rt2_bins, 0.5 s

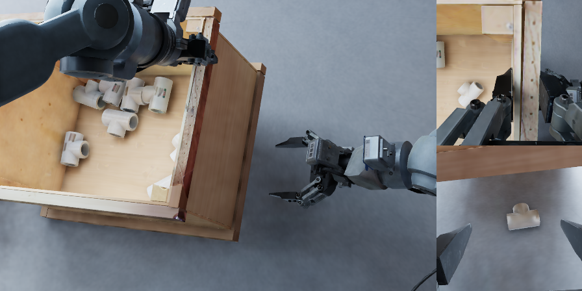R 356 -37 139, 8 80 -59, 99 -15 -8, 88. L 479 78 368, 18 -43 -89, -14 -90 41, 20. Camera 131 63 1330, 22 0 -98, 0 -100 0

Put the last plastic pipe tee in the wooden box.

0 134 139 88 136 119 135 34 128 132 131 126 128 128 255
